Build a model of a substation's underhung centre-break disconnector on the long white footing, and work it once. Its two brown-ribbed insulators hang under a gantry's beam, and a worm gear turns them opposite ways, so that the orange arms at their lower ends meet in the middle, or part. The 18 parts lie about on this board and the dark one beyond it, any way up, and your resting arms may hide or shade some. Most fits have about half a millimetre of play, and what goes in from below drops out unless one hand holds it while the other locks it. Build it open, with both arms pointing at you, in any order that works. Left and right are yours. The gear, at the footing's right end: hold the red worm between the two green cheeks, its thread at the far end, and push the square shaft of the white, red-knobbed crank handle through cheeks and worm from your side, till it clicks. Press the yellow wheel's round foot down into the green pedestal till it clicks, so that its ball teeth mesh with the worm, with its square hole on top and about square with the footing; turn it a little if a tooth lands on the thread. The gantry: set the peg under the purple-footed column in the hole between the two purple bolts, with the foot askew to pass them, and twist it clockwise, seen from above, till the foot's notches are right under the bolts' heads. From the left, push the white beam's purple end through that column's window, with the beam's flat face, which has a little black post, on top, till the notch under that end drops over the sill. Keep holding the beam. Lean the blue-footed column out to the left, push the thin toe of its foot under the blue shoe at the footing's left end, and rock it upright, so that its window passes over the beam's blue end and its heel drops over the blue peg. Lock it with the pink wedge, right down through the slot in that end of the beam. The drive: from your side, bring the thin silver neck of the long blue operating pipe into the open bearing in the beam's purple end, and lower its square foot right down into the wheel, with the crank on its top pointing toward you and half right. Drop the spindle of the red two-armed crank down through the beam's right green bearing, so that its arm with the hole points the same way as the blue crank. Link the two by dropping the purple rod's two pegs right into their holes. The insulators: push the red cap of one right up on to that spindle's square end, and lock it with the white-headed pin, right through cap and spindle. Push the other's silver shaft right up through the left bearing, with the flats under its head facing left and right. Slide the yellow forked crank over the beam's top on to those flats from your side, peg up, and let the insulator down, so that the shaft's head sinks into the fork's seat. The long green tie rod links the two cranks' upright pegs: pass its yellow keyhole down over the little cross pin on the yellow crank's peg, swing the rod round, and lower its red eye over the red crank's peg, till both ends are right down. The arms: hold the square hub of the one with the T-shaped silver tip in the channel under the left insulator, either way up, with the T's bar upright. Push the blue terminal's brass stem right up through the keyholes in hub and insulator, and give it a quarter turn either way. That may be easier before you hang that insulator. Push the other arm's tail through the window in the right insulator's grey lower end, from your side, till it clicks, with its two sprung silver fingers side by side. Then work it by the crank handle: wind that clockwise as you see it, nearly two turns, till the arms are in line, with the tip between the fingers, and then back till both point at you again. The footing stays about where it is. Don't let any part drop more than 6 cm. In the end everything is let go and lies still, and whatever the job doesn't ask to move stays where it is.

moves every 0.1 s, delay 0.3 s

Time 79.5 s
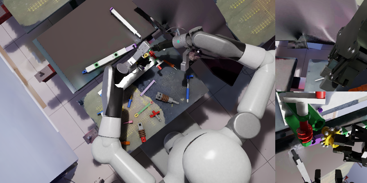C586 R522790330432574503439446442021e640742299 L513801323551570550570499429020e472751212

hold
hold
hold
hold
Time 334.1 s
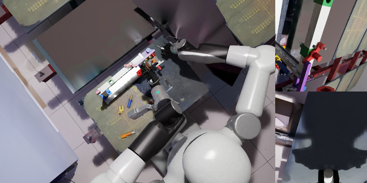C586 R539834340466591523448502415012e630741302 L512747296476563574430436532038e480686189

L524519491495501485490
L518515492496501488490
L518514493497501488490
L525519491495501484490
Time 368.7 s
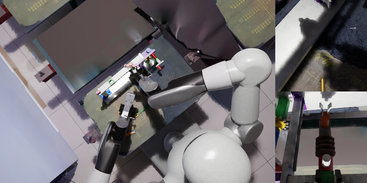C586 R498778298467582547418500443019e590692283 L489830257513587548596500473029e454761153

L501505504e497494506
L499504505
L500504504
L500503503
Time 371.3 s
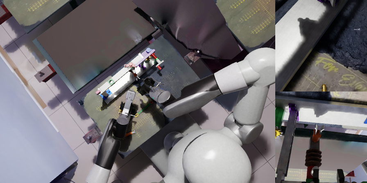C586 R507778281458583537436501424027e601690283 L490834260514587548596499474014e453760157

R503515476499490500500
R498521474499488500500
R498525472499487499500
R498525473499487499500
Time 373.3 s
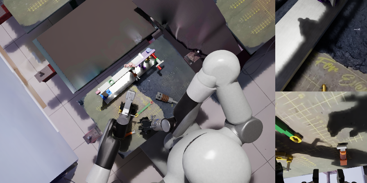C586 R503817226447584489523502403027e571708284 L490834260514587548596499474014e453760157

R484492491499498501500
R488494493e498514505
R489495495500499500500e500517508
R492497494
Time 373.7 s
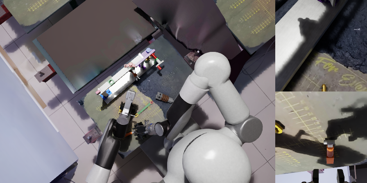C586 R497817220449584484530500405027e566714283 L490834260514587548596499474014e453760157

R493497495499499500500
R493497496
R493497496500499501500e499512505
R493497496e500515506
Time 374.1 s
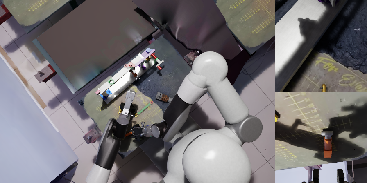C586 R494816218449585483532500405027e566717285 L490834260514587548596499474014e453760157

R496499497
R497499499
hold
hold
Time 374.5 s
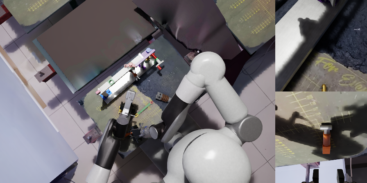C586 R492815217449584483533501406027e565720285 L490834260514587548596499474014e453760157

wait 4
L498485500
L497470499
L479461494503498501490
L463462487504496501490
L451465484504493501490
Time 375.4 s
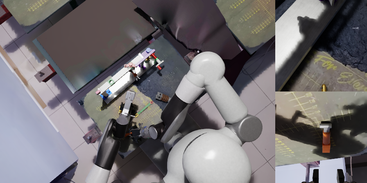C586 R491815217449584483533501405027e565720285 L489829259514587546596498474014e453758154

L451465485504492501490
L449466488504491501490
L449467490505491501490
L454473495505490502490
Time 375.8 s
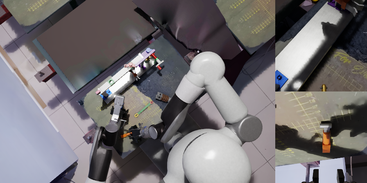C586 R491815217449584483533501405027e565720285 L473816252511585551598499481014e453750143

L463479500504490502490
L472483503504492500490
L477486502504494500490
L485493508503494501490
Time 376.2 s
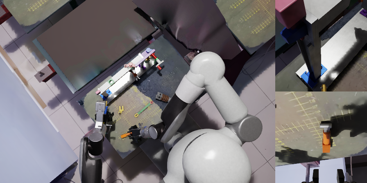C586 R491815217449584483533501405027e565720285 L456806250503582557600501494014e455745135

L492498512503494501490
L497500513503496500490
L497501510502496499490
L498500509502497500490
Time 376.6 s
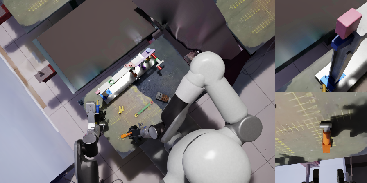C586 R491815217449584483533501405027e565720285 L449803252496580560600502504014e455745135

L498500509502497500490
L499501508501497500490e498497506
L498501508501497500490e498497506
L498499507
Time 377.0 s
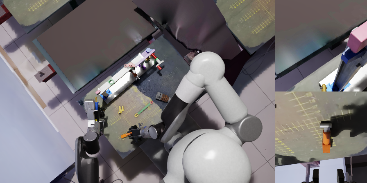C586 R491815217449584483533501405027e565720285 L447803256493578562600501509014e454746137

L499498505
L500498503
L500498502
L501499501
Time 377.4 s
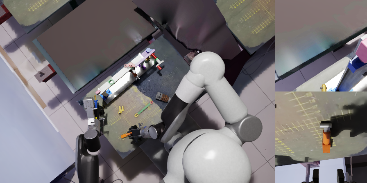C586 R491815217449584483533501405027e565721285 L447804258492578562599501512014e453746139

hold
hold
L501499501
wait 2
R500515500500499498500
R501528500500499497500
R503532500500499496500
R502523499e496527504
R499517498e498529505
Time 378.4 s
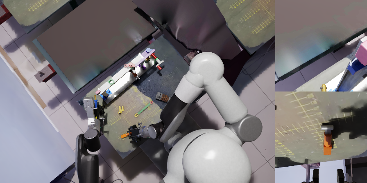C586 R491820218450585483533500406027e564724285 L447804258492578562599501512014e453746139

R498516496
R497514496
R498511497
R500506497500500499500e501518503
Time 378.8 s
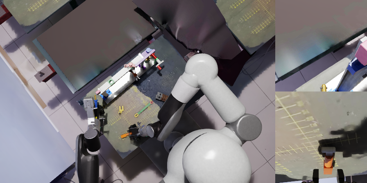C586 R490828217452586483534500406027e562732286 L447804258492578562599501512014e453746139

R499505498e502521504
R498506497
R497507498
R497507497
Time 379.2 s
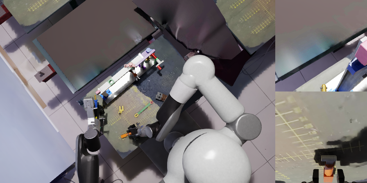C586 R490831217452586483534500406027e561737286 L447804258492578562599501512014e453746139

R499505497e501516501
R500503498e504518503
R500503498
R500502499500500500474
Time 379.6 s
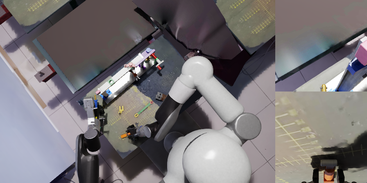C586 R488833216452586483534500406027e561741286 L447804258492578562599501512014e453746139

R500501499500500500474
R500500499500500500485
R500500499500499500489
R500500499500499500489
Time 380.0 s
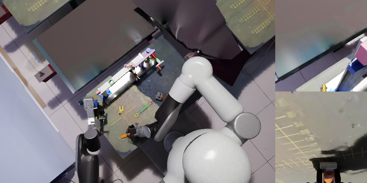C586 R488834216452586483533500406013e562744286 L447804258492578562599501512014e453746139

R500500499500500500489
hold
hold
hold
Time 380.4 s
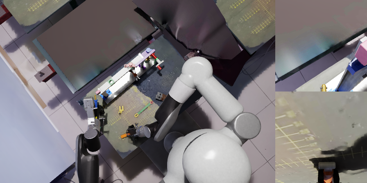C586 R488834216452586483534500406013e562744286 L447804258492578562599501512014e453746139

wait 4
R501486500 L497476498506502495490
R502471500 L495453497511505490490
R506454498494501500490 L488443497513504489490
R512446497489503500490e526488520 L493446499512505489490
R514442500487504500490e533490523 L498449501513506489490
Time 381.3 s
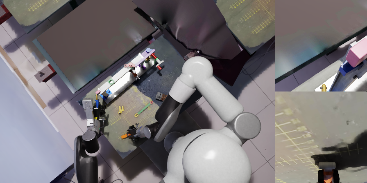C586 R489829215453587482534499406013e564742288 L448795258502573568599492507014e454744136

R515443500485504500490 L501451503514505489490
R513442503484505501490 L504455502513506490490
R513442505484505500490 L506456502513507490490
R512443508483505500490 L506457502514506490490
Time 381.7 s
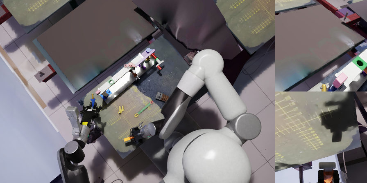C586 R496807213454583468529480406013e574737295 L449774259520557580596474494014e456741131

R511443510482506500490 L507458501515506490490
R511446512482506500490 L509461499514507491490
R510448512483506500490 L509464498514507491490
R509451514483506500490 L511467498515507492490
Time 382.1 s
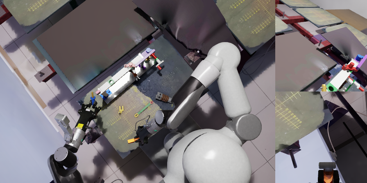C586 R502784214453573451522455413013e590733301 L453755260536535586590463477014e457741130

R508453515482505500490e533507505 L512470497515508492490
R506456517482506500490e531510503 L514474495515508493490e499508502
R505459518482506499490 L514477495515507494490e499509503
R504463519483506499490 L516483495514508494490
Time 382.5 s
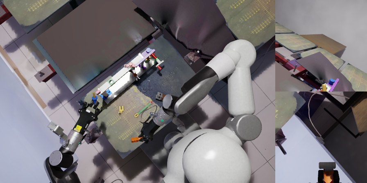C586 R506764218450559437515434426013e604733304 L459740259550510586581459458014e457742130

R503466520483506500490 L518487494514508494490
R502478515489504500490 L511493496509505496490
R501479516489504499490 L514498495509505497490
R501473518484504499490 L519496493514506497490
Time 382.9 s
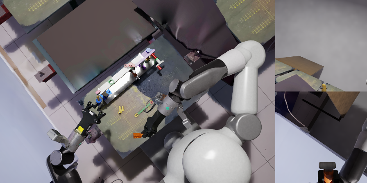C586 R508748225445542427509417445013e614735305 L465730256559486580572465441014e456744131

R500481516489504500490 L514502496509505498490
R500483518489504499490 L516507496509505498490
R500476521484504499490 L523508493515506498490
R497478527483505499490 L530518495514507498490
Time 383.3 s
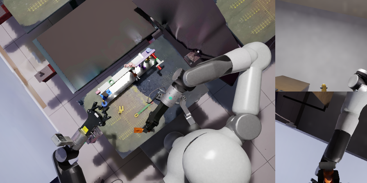C586 R509740231442530424505409460013e621737304 L471728254564473572567473431014e456747133

R497483525485505499490 L529522497512506499490
R497488521489504499490 L524520497510505500490
R497493517491503499490e503510499 L519519500507504500490
R497496515493502500490e501510500 L515518502504502500490
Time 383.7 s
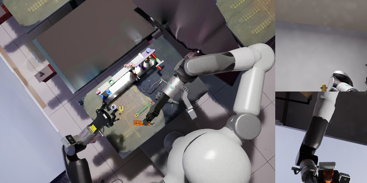C586 R508731239438513423502402481013e624739303 L481732252568457559561488421014e455752136

R497498513494502500490 L512516502503502500490
R497497510495502500490 L510512501503502500490e502515506
R498498508496501500490 L508511501e503514505
R498498507497501499490 L506508500502501499490
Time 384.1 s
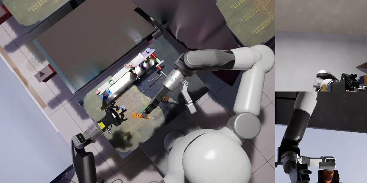C586 R507729245436506424501400492013e626741303 L488738252571453552558496418014e455757141

R499499506497501499490 L505507500
R499499506 L505507501502501500490
R499498506497501500490 L505508501
R499499506497501500490 L506508501501500501490
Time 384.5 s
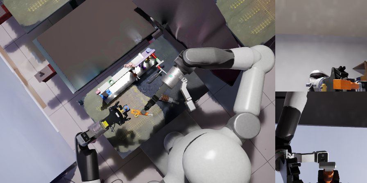C586 R506728247435503424500400496013e626742303 L491741252571451550556498417014e456761143

R499500504 L504506500
R500500503 L502503500
L501503500
L501503500
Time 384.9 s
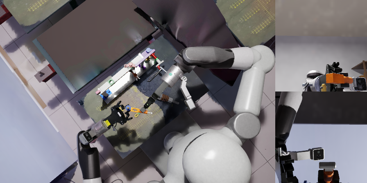C586 R506727249434501425500400499013e626742303 L493743252572450548556501417014e456762144

L501503500
L501502500
L500502500
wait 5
R495500501
R491499501
R490499500
R494500500
R494500500
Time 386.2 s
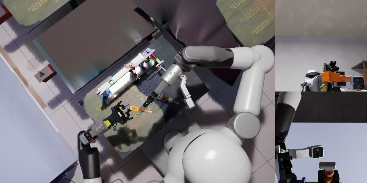C586 R504727250434500425500400500013e625743303 L493743253572450549556501417014e456762144

R493500500500499499490
R493500500
R493499500
R495499500
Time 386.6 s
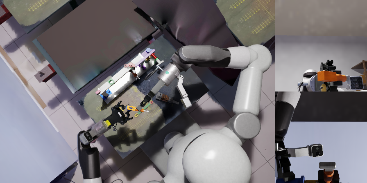C586 R501727251434500425499400501013e622743304 L493743253572450549556501417014e456762144

R497499499
hold
hold
hold
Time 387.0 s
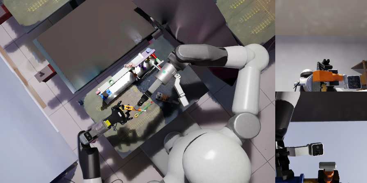C586 R499727251434500425499400501013e620742304 L493743253572450549556501417014e456762144

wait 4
R500502500
R500504500
R500504500
R501505500
R501506499
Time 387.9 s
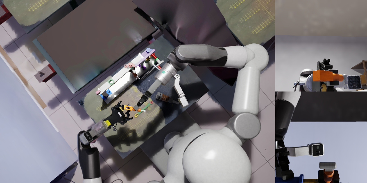C586 R499727251434501425499400500013e620743304 L493743253572450549556501417014e456762144

R501506500
R500506500
R500505500
R500504500
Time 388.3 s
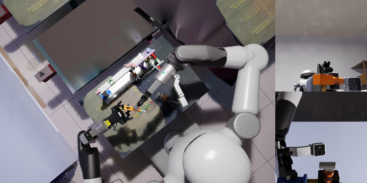C586 R499729251434501424499400500013e620743304 L493743253572450549556501417014e456762144

R500504500
R501503500
R501503500
R500503500
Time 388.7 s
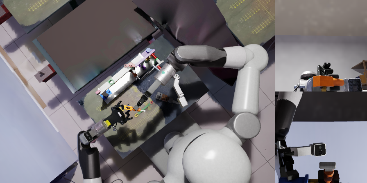C586 R499730251434500424500400500012e620744304 L492743253572450549556500417014e456762144

R500502500
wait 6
R500503500
R500505500
R500506500
R500506499501500499490
